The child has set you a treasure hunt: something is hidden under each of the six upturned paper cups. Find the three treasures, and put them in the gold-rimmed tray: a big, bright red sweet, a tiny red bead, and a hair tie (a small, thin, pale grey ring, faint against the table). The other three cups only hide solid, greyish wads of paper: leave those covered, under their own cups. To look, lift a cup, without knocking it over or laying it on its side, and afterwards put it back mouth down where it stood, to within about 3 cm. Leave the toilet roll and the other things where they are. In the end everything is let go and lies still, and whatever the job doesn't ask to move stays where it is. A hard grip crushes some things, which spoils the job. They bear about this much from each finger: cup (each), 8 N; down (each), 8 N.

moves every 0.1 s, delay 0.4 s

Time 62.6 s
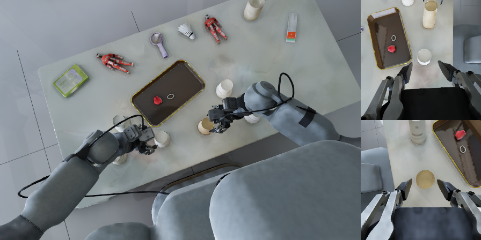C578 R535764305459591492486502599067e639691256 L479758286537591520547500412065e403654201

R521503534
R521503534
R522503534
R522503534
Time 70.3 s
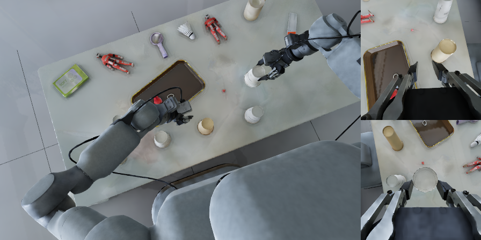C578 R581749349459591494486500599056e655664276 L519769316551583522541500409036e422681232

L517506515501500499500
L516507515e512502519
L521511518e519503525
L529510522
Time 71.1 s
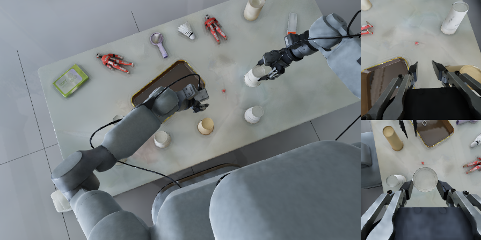C578 R581749349459591494486500599056e655664276 L537775330553581523540500408036e436688247

L515511514
L510511512
L510511511
L511510509e514497514
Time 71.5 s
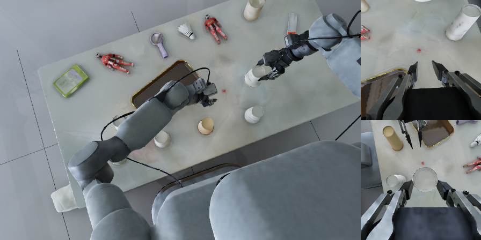C578 R581749349459591494486500599056e655664276 L546779336554581523540500408036e445690254

L508509507e511496513
L505507506
L506505505
L506504504
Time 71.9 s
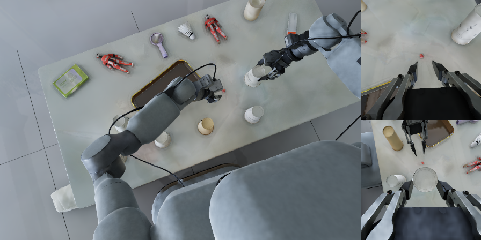C578 R581749349459591494486500599056e655664276 L550783340554581523540500408036e452691258

L505504504
L505504504
L506504504
L504502502e504496507
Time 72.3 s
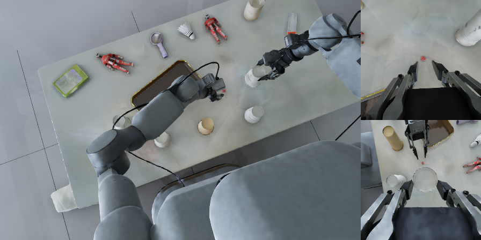C578 R581749349459591494486500599056e655664276 L552785343553582523540500408036e455690261

Le501496506
hold
hold
hold
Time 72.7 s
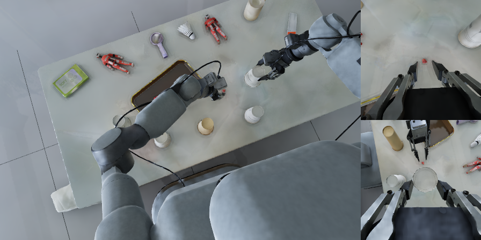C578 R581749349459591494486500599056e655664276 L554787344553581523540500408036e458690263

L501503501500500500495
L502506502500500500495
L502506502499500500495
L502506501499501501495
L502507500500501501495
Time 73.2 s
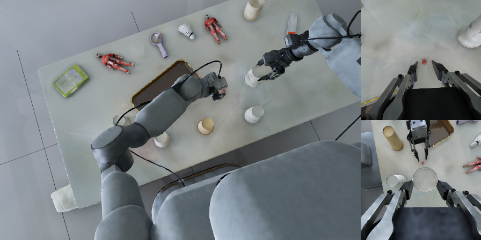C578 R581749349459591494486500599056e655664276 L554787344553582523540500408035e458689264

L502506501
L501505500
L501505499
L501505498
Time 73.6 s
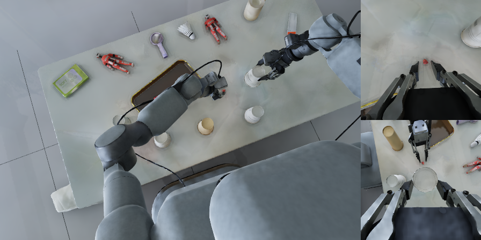C578 R581749349459591494486500599056e655664276 L555789345553582523539500408028e460689265

L501506498
L500500500
L500500500500500500500
hold
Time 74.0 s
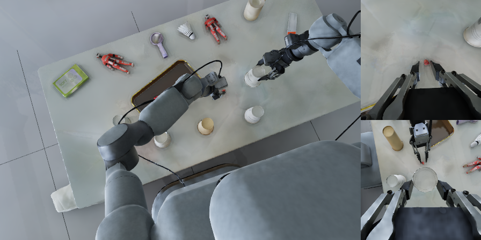C578 R581749349459591494486500599056e655664276 L555790346553582523539500408027e461689265

hold
L499501499500500500495
L500501499500500500495
L500501499500500500495
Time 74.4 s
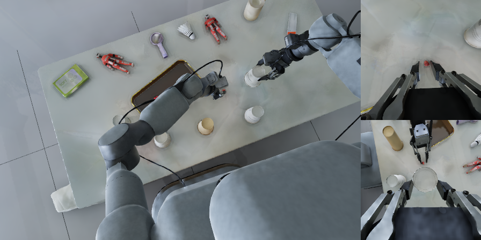C578 R581749349459591494486500599056e655664276 L556790346553581523539501408027e462689265

L500501499500500500495
L500501499500500500495
L500501499500500500495
L500500499500500500495
L500500500500500500495
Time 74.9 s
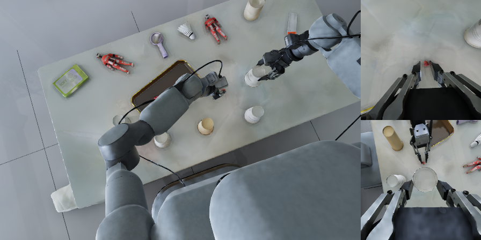C578 R581749349459591494486500599056e655664276 L556790346553581523539501408021e462690265

L500500500500500500495
L500500500500500500495
L500500500500500500495
L500500500500500500495
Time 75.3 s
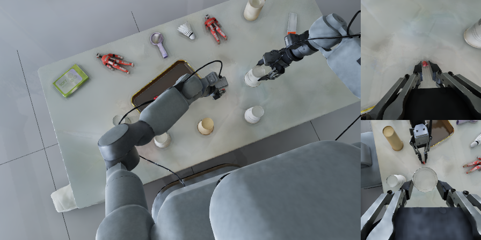C578 R581749349459591494486500599056e655664276 L556790346553581523539501408015e462690265

L500500500500500500495
L500500500500500500495
L500490500500500500508
L500480500
